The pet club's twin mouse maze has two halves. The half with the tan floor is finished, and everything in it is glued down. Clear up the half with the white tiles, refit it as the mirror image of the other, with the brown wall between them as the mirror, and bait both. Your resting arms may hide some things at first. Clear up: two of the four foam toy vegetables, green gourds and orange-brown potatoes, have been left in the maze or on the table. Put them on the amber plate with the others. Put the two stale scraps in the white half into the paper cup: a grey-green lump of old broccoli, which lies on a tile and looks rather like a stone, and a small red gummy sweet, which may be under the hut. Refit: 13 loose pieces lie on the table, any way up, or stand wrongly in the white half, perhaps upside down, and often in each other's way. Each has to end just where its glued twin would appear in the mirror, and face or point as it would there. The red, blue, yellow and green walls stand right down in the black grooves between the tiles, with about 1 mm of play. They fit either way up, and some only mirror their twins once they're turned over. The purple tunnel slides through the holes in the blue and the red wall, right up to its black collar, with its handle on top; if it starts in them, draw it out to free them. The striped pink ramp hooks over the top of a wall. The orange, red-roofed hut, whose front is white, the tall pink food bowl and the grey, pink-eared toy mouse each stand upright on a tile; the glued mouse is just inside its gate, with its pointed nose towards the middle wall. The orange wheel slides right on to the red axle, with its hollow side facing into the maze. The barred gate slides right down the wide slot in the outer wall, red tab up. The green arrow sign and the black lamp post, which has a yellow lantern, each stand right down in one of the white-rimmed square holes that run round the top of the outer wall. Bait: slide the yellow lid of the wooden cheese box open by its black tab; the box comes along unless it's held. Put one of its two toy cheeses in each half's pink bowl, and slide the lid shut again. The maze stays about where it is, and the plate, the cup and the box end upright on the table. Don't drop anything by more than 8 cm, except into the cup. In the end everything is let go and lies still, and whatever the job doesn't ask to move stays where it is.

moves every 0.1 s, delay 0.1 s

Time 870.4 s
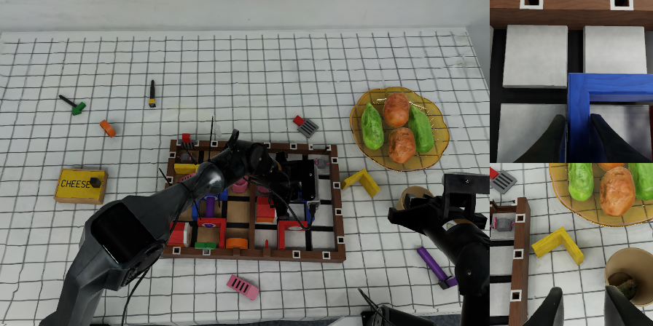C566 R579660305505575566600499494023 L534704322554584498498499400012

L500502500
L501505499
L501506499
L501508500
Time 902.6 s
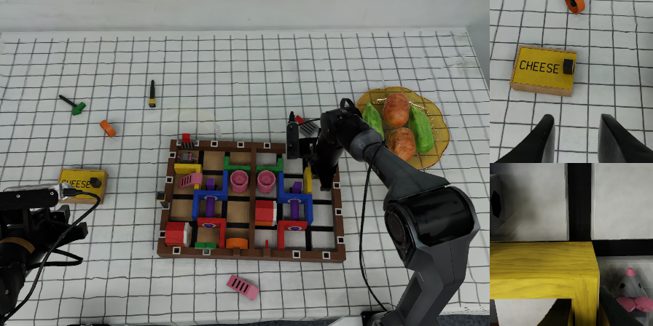C566 R547710336500600501503499600012 L423662298495573568600499509024

R499502500
R499502501
R499502501
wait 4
R500500500
hold
hold
hold
R500500500500500500514
R500500500500500500510
R500500500500500500508
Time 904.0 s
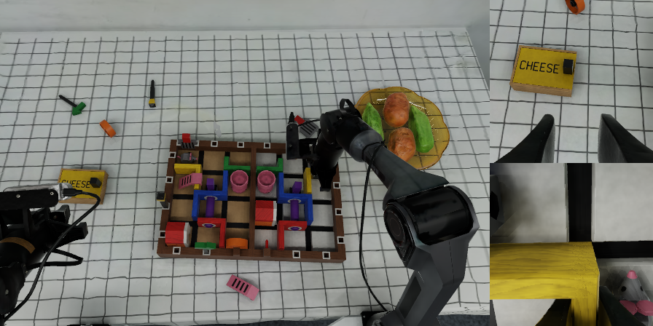C566 R547710337500600501503499600022 L423662298495573568600499509024

hold
hold
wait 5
R500489500
R500478500
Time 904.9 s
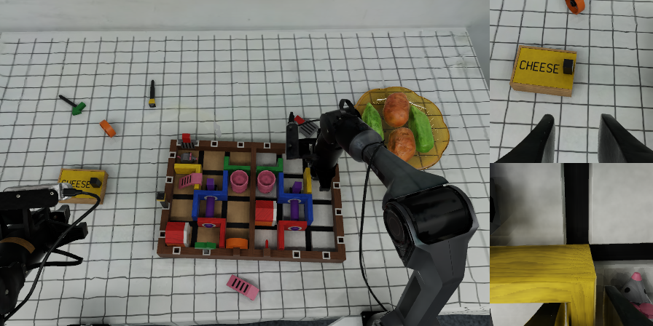C566 R547710337500600500503500600022 L423662298495573568600499509024

R500464501501500500500
R499453503504500501500
R499453518506509503500
R498457533507517505500
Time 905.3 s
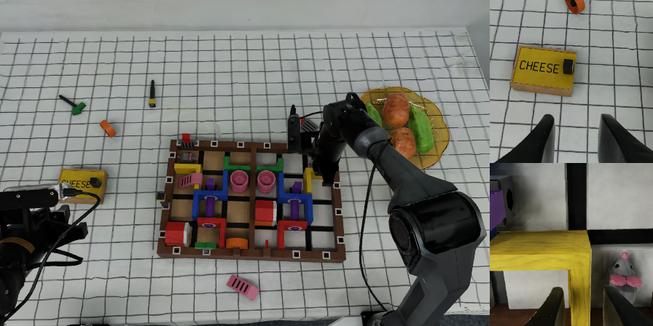C566 R547697340498600504506496600022 L423662298495573568600499509024

R499473549507527508537
R499489556505532509537
R502504559503534510523
R503510559502535510500
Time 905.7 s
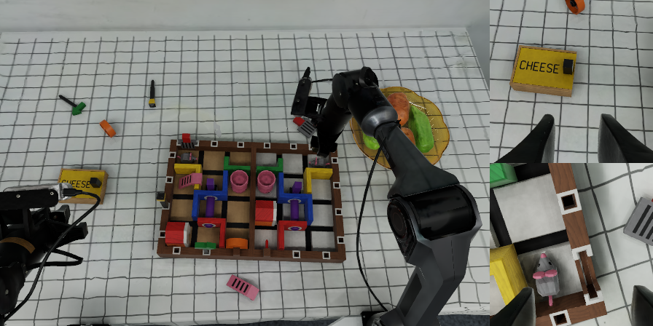C566 R546694358492599512539492592057 L423662298495573568600499509024

R504523551500531509500
R505534543498526508500
R503537525497516505500
R501534512497508502500
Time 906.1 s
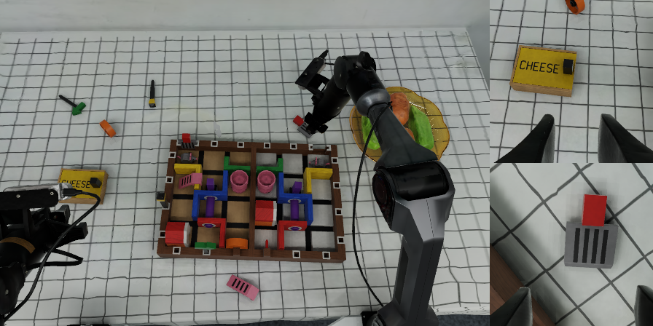C566 R548706369489599510562499579057 L423662298495573568600499509024

R499519507499503501500
R498506506
R498500505
R498497506
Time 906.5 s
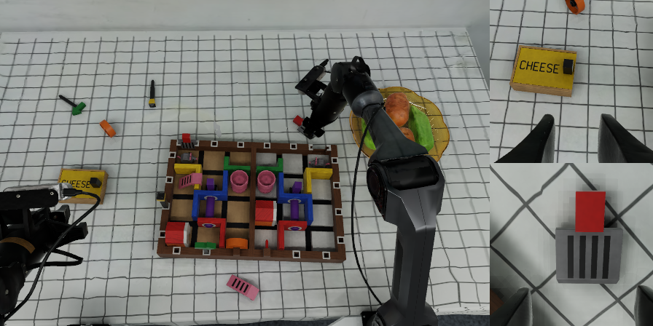C566 R548710369489599508563500578057 L423662298495573568600499509024

R498496506
R498496506
R498497505
R499499503
